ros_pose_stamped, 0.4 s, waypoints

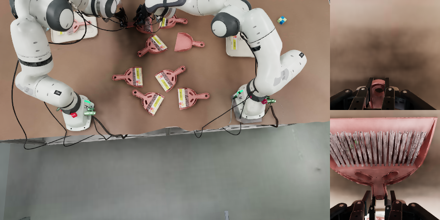R 541 156 51, -3 68 -74, -100 -4 1, 38. L 543 222 17, 1 -14 -99, 100 3 0, 24. Camera -315 8 1161, 22 -1 -98, -7 -100 -1
right_pose: {position: {x: 0.5415, y: 0.1555, z: 0.0505}, orientation: {x: -0.671, y: 0.647, z: 0.264, w: 0.249}}
right_gripper: {position: 0.0380}
left_pose: {position: {x: 0.5432, y: 0.2224, z: 0.0171}, orientation: {x: 0.696, y: 0.714, z: -0.050, w: 0.053}}
left_gripper: {position: 0.0240}

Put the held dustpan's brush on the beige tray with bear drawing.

right_pose: {position: {x: 0.5453, y: 0.1620, z: 0.0361}, orientation: {x: -0.675, y: 0.643, z: 0.262, w: 0.251}}
right_gripper: {position: 0.0382}
left_pose: {position: {x: 0.5433, y: 0.2224, z: 0.0169}, orientation: {x: 0.696, y: 0.714, z: -0.050, w: 0.053}}
left_gripper: {position: 0.0000}
